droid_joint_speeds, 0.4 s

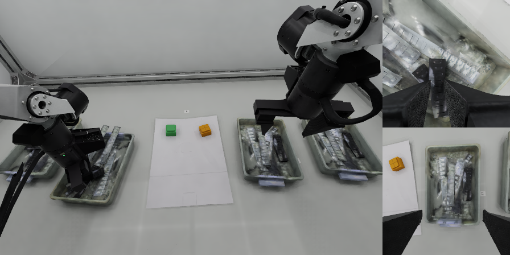R joints 15 90 70 -61 4 22, 302 -225 148, 17 -2 -99, -11 -99 0, 87. L joints -10 100 54 -43 -1 50, 280 247 32, 3 0 -100, -87 -50 -3, 21. Camera 35 -21 456, 69 0 -73, -3 -100 -3

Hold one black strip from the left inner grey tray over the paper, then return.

[0.00, 0.00, 0.00, 0.00, 0.00, 0.00, 0.00, -0.05, -0.12, 0.25, -0.39, 0.00, -0.15, 0.88]
